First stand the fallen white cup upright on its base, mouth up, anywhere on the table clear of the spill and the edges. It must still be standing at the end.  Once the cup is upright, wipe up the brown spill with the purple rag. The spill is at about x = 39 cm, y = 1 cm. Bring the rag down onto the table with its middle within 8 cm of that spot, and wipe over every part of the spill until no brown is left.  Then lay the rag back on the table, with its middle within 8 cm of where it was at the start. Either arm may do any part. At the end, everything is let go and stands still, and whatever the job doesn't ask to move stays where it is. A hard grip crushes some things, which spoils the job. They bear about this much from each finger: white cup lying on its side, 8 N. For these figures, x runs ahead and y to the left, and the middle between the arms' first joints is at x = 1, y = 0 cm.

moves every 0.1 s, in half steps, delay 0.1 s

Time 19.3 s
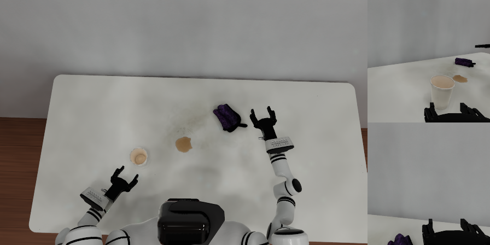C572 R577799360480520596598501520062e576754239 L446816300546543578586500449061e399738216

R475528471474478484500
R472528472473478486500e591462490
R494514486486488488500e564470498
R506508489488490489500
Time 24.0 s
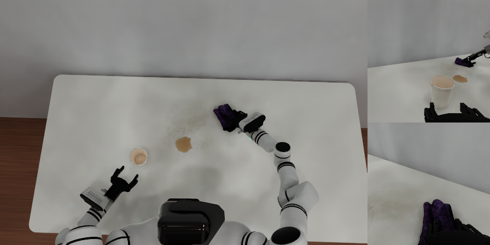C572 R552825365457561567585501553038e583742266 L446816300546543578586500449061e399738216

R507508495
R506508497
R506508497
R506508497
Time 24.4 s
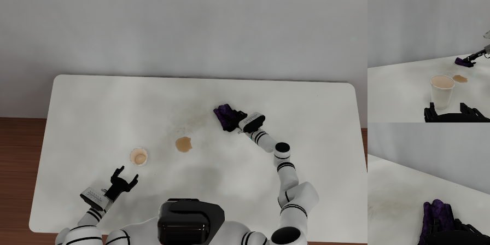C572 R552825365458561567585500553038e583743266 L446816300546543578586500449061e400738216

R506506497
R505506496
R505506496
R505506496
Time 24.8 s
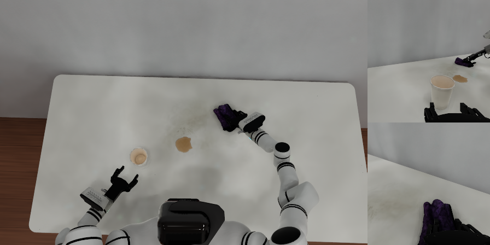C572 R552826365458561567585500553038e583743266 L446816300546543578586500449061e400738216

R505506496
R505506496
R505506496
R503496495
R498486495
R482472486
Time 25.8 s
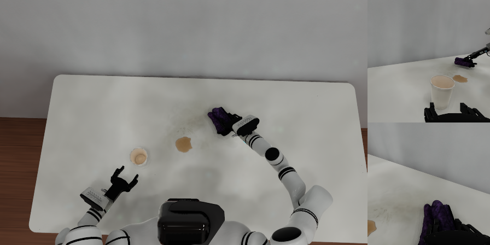C572 R544821358458562566585501553038e594739261 L446816300546543578586500449061e400738216

R458486469
R452486468e511462540
R446484469e499480527
R446490465
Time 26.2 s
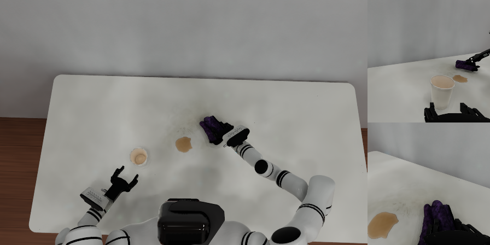C572 R535821348458563566584499554038e598733266 L446816300546543578586500449061e400738216

R441494458500500504490
R441494458
R439504461
R439510466501498503490e474538477
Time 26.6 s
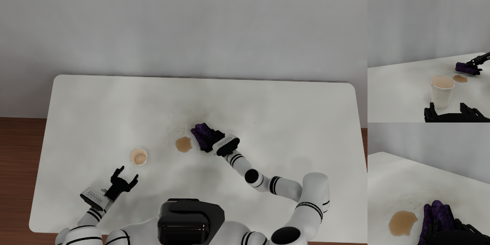C572 R525821340458562566584499554038e596734267 L446816300546543578586500449061e400738216

R449518477e474542468
R464528483495502504490
R467522494
R461512497
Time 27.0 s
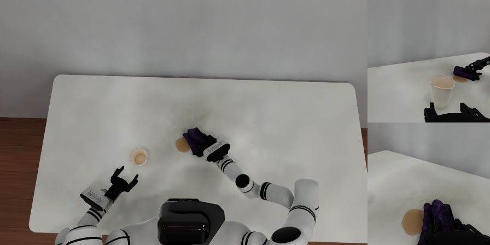C572 R517825337458562566584499554038e590740264 L446816300546543578586500449061e400738216

R446506499e463524492
R437504496e458526494
R427506489495500504490
R426502490
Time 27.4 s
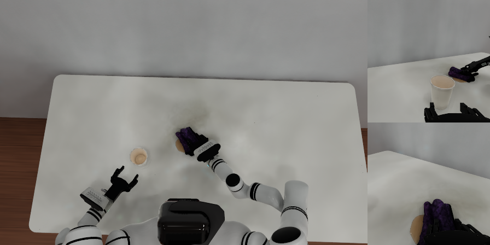C572 R508826338458561567584498554038e583744264 L446816300546543578586500449061e400738216

R424502489
R427502489
R441502480e464514490
R456502472e478514482
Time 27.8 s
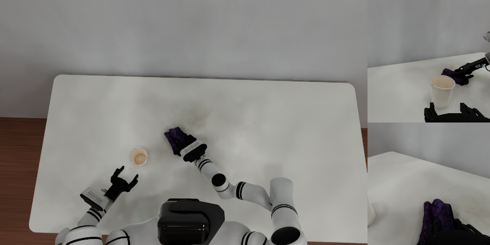C572 R494825337458561567583498555038e574746265 L446816300546543578586500449061e400738216

R494504472
R518502475
R546502486
R562502494
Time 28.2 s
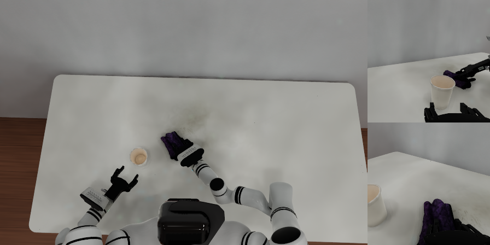C572 R495826333457561566583499555038e575747262 L446816300546543578586500449061e400738216

R569504498
R569504498e553494469
R569502498e550494465
R568502495
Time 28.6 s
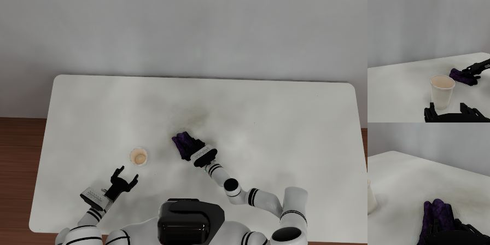C572 R507825333457561566583499555038e585746259 L446816300546543578586500449061e400738216

R565490496
R566478499
R561472517499502502490
R560470532499504502490
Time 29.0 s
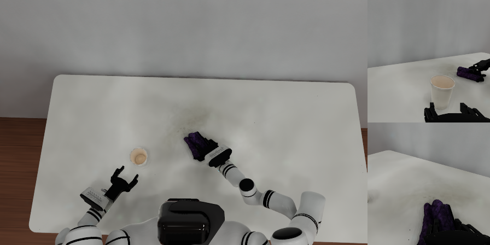C572 R520823332457562566584499555037e594742255 L446816300546543578586500449061e400738216

R537478524
R528488533502504501490
R533494545499506502490
R538496547500508500490
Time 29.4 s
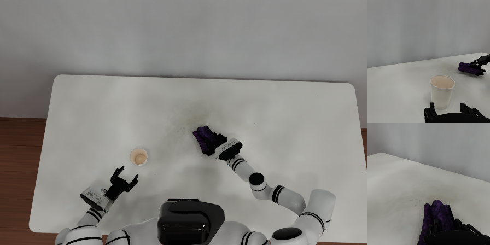C572 R529820339460562567586500551037e599738257 L446816300546543578586500449061e400738216

R535494550502506501490e499496511
R536496553499506502490
R534496547499506502490
R535494550502506501490e493498512
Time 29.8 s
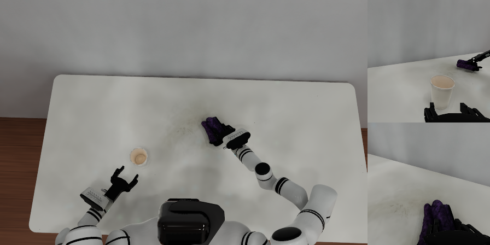C572 R538820349464562570589500547037e599736260 L446816300546543578586500449061e400738216

R538496552500508500490
R531496548499506502490
R523498542501504503490e486506509
R523504530
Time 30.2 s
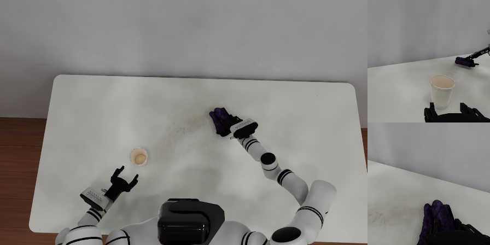C572 R547820359468562572591499542037e597736263 L446816300546543578586500449061e400738216

R512508520498504504490
R509504516
R501504512
R501508507
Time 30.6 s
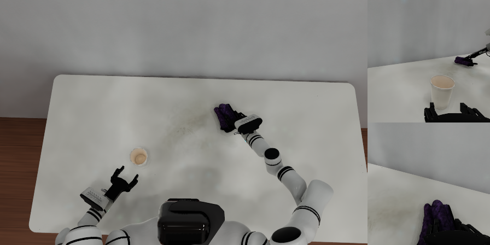C572 R552821363469562572592500539037e595737264 L446816300546543578586500449061e400738216

R499512502
R501512498
R498508499
R498508499
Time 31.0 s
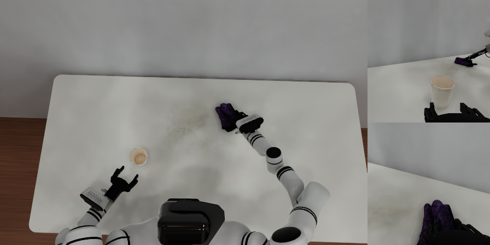C572 R553823364469562572592499540037e592740263 L446816300546543578586500449061e400738216

R498510499
R497508496
R495504497
R494498499
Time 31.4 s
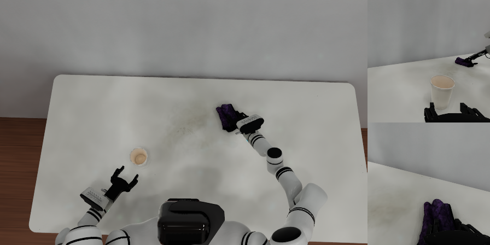C572 R554825364469562572592500540037e590741262 L446816300546543578586500449061e400738216

R496498500
R496498500
R496498500
R496498500
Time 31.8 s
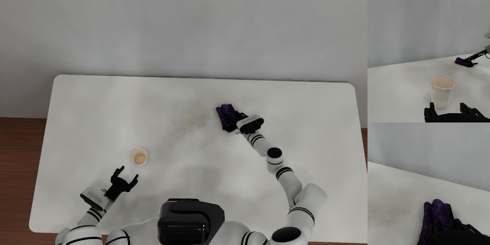C572 R554825364469562572592500540037e590741262 L446816300546543578586500449061e400738216

hold
hold
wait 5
R500500500501502498515
R500500500501502498515
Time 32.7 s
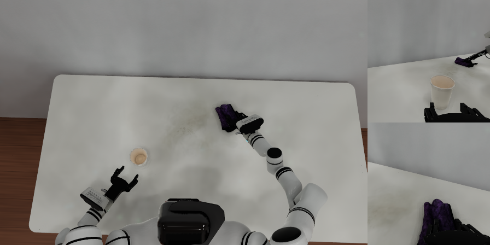C572 R553825364469562572592500540038e590741262 L446816300546543578586500449061e400738216

R500502500500500500513
hold
hold
hold
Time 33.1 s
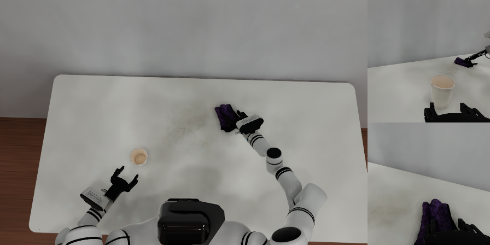C572 R553825364469562572592500539051e590741262 L446816300546543578586500449061e400738216

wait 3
R500500500498500504500
R500502500497500510500
R502502501493500517500
R498506499490500524500
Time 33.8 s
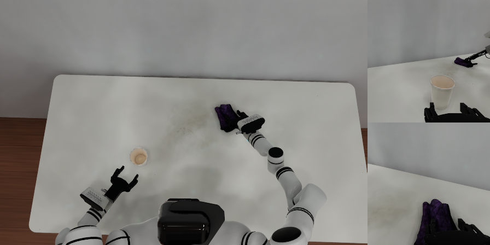C572 R554825364466561571592505539051e589741263 L446816300546543578586500449061e400738216

R498500499489500526500
R497494496489500526500
R501480494493500517500
R502466492497500510500
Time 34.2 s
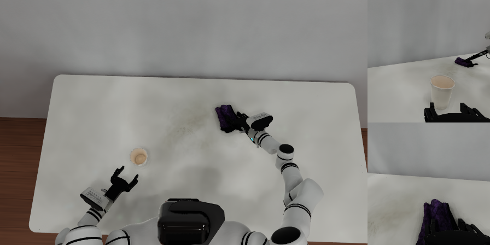C572 R554825363456560567590523538052e588740266 L446816300546543578586500449061e400738216

R513454480
R527450471
R531448462
R532450460
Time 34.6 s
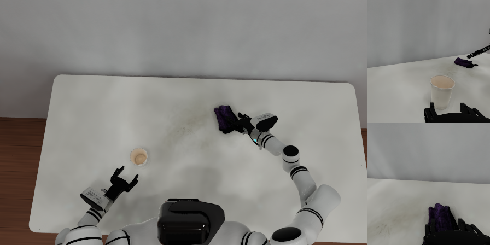C572 R554816358453559566588527538052e599736260 L446816300546543578586500449061e400738216

R528464469
R524474481
R512488490
R508496497
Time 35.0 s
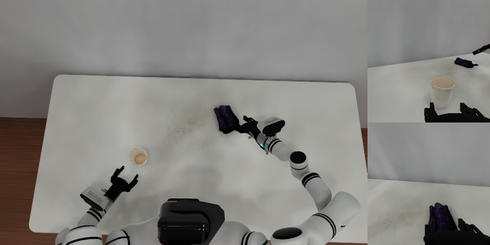C572 R558809353454559566589526538052e608730255 L446816300546543578586500449061e400738216

hold
hold
hold
hold
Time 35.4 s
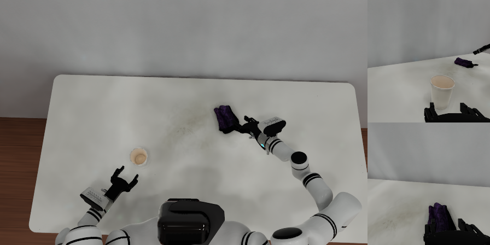C572 R558809353454559566589526538052e608729254 L446816300546543578586500449061e400738216

hold
hold
hold
hold
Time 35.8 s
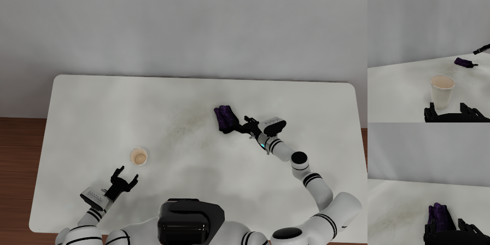C572 R558809353454559566589526538052e608729254 L446816300546543578586500449061e400738216

hold
hold
hold
hold
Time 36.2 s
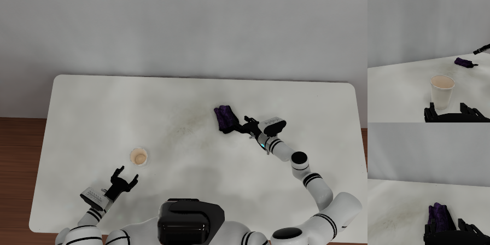C572 R558809352454559566589526538052e608729254 L446816300546543578586500449061e400738216

hold
hold
hold
hold
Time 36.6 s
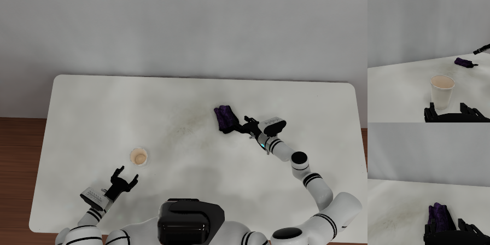C572 R558809352454559566589526538052e608729254 L446816300546543578586500449061e400738216

done
